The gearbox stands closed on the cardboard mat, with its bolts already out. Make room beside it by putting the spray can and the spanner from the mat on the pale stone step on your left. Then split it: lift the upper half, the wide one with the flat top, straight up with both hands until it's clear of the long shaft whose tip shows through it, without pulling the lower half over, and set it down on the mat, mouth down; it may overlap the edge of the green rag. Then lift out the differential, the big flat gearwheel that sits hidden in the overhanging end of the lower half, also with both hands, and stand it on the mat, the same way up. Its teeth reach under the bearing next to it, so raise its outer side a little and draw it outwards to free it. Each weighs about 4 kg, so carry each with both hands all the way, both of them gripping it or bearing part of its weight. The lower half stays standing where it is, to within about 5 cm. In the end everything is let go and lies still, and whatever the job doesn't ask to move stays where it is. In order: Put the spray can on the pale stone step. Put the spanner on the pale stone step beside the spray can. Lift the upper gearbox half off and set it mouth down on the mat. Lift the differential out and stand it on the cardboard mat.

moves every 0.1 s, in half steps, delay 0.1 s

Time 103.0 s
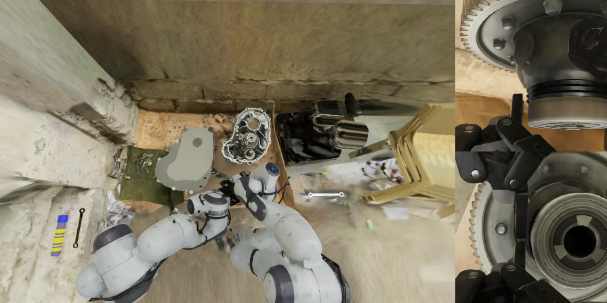C575 R518787274467593484458500591071e550644198 L516785273564572526457505590070e424657210

R491538460490504496490 L465534478497504508490
R491538460490504496490e490496510 L465534478497504508490
R491538460490504496490e492496511 L467532478497504508490
R491538460490504496490e492496511 L467532478497504508490
R491538460490504496490e492496511 L467532478497504508490
R499542459489504494490 L451542469496504511490
R507544459489504494490 L434554460493502515490
R511548459489504492518 L425560454493502519519
R517550458489504492518 L414566448492502521519
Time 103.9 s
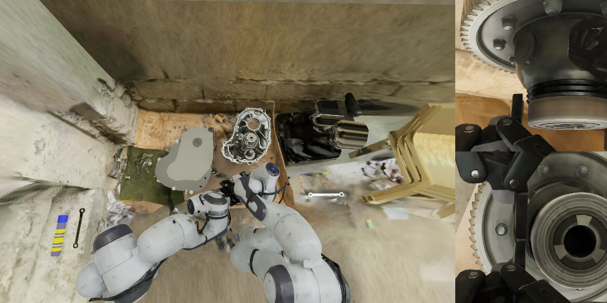C575 R518787274467593484458500591071e550644198 L515785273564572526457505590070e424657210

R519544461489504492518 L410560446492504521519
R522536465489504492514 L406556443493504519513
R521516473491502492500 L393538437491508519500
R522500479491502494500 L380524428491512519500
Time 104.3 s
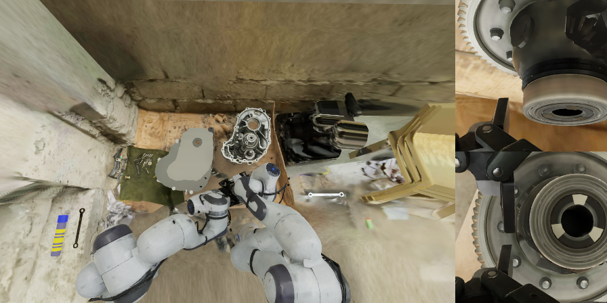C575 R518787273466593484459501591088e550645198 L515784273563572527457505590089e422656209

R523480482490502496500 L372498421489518518500
R523464484490500496500 L367480414489524516500
R521444481492500497500 L369470412489526516500
R520432479493498495500 L371470413489528514500
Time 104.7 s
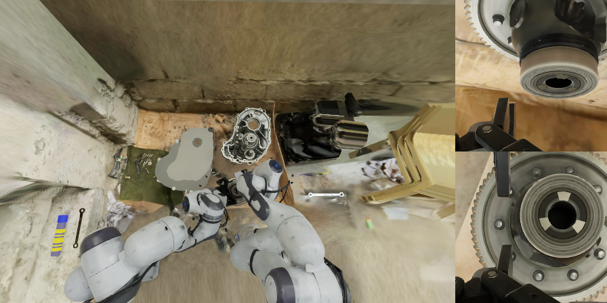C575 R518779276463591482460502592088e551646193 L510774272565573521463505593089e414651207

R520388477503498496500 L419434439495522503500
R522348477513498498500 L465400466499516494500
R525378474513500496500 L467442466501512496500
R527426470509502493500e501554387 L455502456497510506500
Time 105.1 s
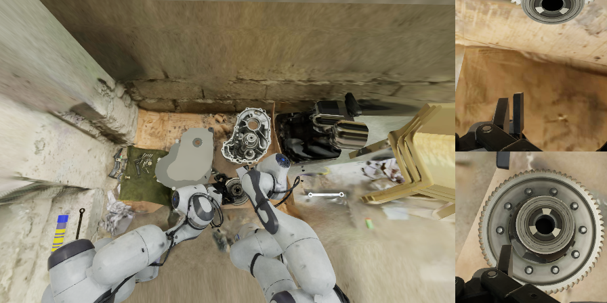C575 R518756277459590485458496591088e554651178 L512749275572566520469505595089e402646200

R526490468502504490500e492530440 L441562445494510513500
R524532470496502487500 L437594444491510519500
R521552473491502484500 L435602444490508521500
R519556475491500484500 L434602446490508521500
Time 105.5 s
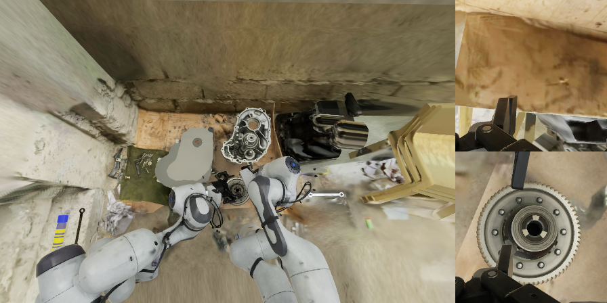C575 R519748276457590490459490591088e555657166 L513745274574564520470505595089e399644198

R520552477490500486500 L436594450491506519500
R522550479490502486500 L444580458491504515500
R521544485492502486500 L455560470494502511500
R515532495495502491500 L465540478497502508500
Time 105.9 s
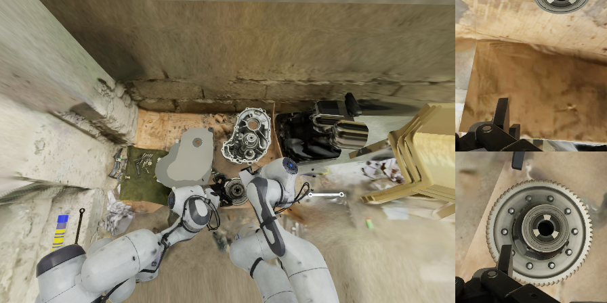C575 R520752273461591487459495591088e554657166 L507754269570569516472506596089e399644198

R510520502497500493500 L480522488
R506508503 L491506494
R503502505 L496496499
R503498505 L500494500
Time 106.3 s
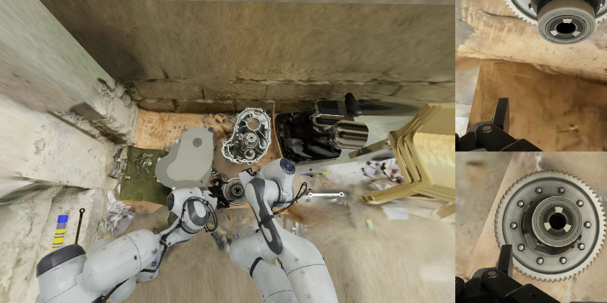C575 R521756273463592486459497591088e554656168 L505758268569571515472507596089e399644198

R501494504 L500494500
R501492504 L500494500
R502494502
R500496500
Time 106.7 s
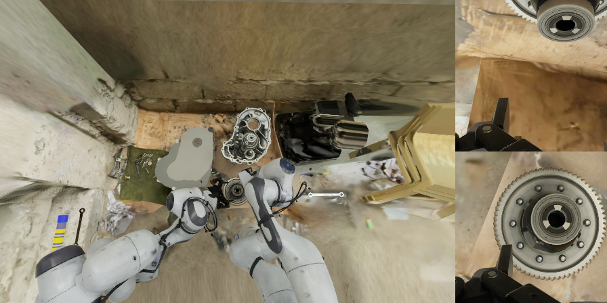C575 R521755274463592487459497591088e553656168 L505757268569571515473506596089e398644197

hold
hold
hold
hold
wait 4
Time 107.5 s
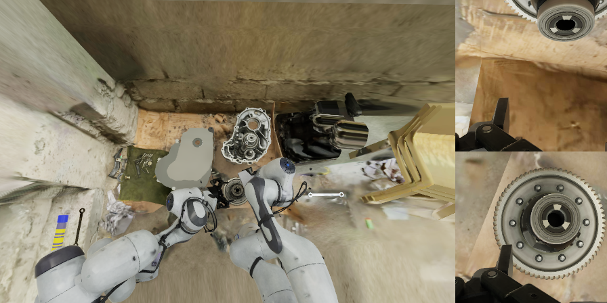C575 R521755273463592486459497591088e553656168 L505757268569571515473506596089e398644197

hold
hold
hold
hold
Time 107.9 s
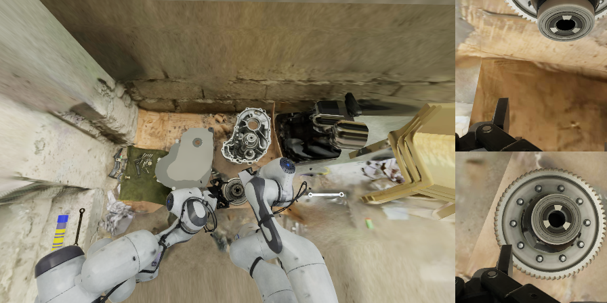C575 R521755273463592486459497591088e553656168 L505757268569571515473506596089e398644197

hold
hold
hold
hold
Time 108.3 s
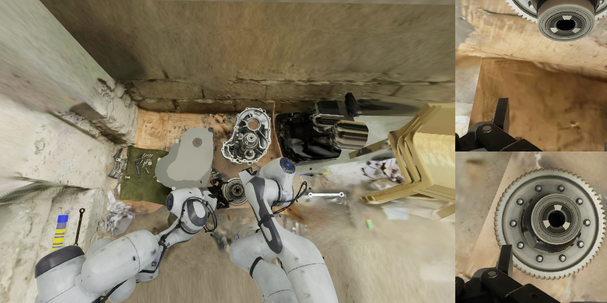C575 R521755273463592486459497591088e553656168 L505757268569571515473506596089e398644197

hold
hold
hold
hold
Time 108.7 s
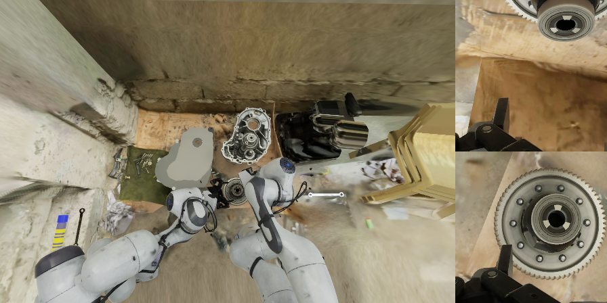C575 R521755273463592486459497591088e553656168 L505757268569571515473506596089e398644197

done
